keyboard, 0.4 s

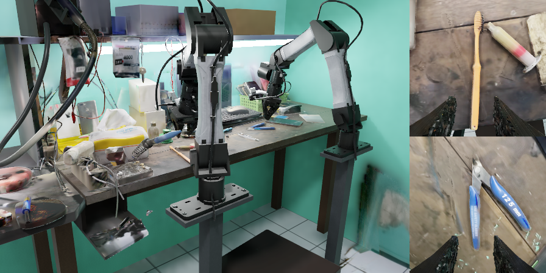R 270 352 1429, -21 98 2, 3 -1 100, 38. L -70 328 1083, -18 94 30, 87 1 48, 38. Camera 416, 0 30 95, 100 -1 0

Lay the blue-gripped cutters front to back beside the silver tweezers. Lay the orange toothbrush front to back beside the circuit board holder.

R> d3 w3 q2 L> a1 x1
